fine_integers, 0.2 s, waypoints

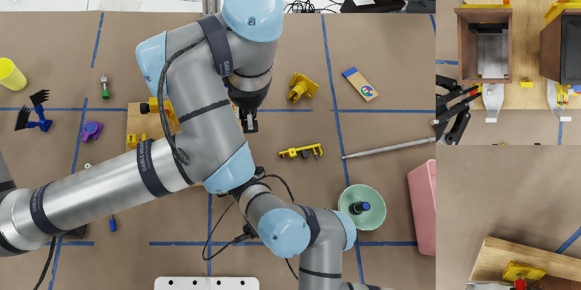R 381 -60 68, 56 25 -79, -40 92 0, 13. L 462 -86 224, 0 -7 -100, 100 6 0, 41. Camera 187 -18 796, 35 -1 -94, 0 -100 1
38067,-5984,6833,-5093,24320,1824,1285,46181,-8645,22397,21177,22514,-733,4051

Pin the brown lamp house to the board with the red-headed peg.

38068,-5979,6233,-5065,24243,1778,10,46083,-8609,22386,21181,22509,-742,3997
